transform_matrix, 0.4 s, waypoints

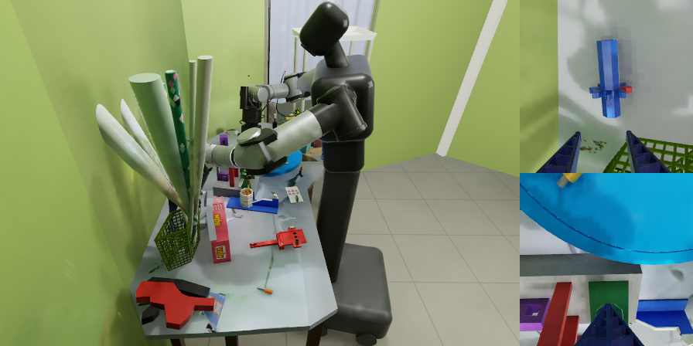R 346 -71 133, -1 25 -97, -100 -2 0, 0. L 540 341 74, 36 33 -87, -81 -35 -47, 40. Camera 58 1124 886, 17 -81 -57, -98 -20 0
right matrix: 0.023 -1.000 -0.008 0.346 -0.967 -0.025 0.254 -0.071 -0.254 0.002 -0.967 0.133; gripper: 0.000
left matrix: 0.464 -0.808 0.365 0.540 -0.875 -0.353 0.331 0.341 -0.139 -0.473 -0.870 0.074; gripper: 0.040

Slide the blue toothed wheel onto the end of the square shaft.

right matrix: 0.025 -1.000 -0.005 0.346 -0.967 -0.026 0.255 -0.071 -0.255 -0.002 -0.967 0.134
left matrix: 0.472 -0.804 0.362 0.543 -0.871 -0.362 0.331 0.352 -0.135 -0.472 -0.871 0.054; gripper: 0.039
